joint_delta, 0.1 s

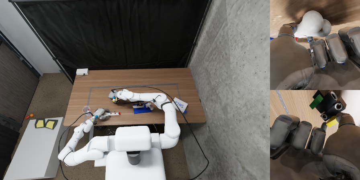R joints 22 -10 -103 -81 -20 -13 25, 529 202 94, 10 -14 -99, -77 -63 1, 28, tips -62 -145 232, -59 -182 233, -30 -144 134, -9 -147 131, 10 -154 123. L joints 79 60 9 -90 26 -30 11, 407 259 19, 10 -52 -85, 99 3 10, 25, tips -60 151 223, -61 188 225, -30 153 127, -9 155 123, 10 161 115. Camera -190 -2 1392, 54 -2 -84, -5 -100 -1

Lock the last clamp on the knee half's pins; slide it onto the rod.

R525468490468484589473472 L500500500500500500500475i500499500
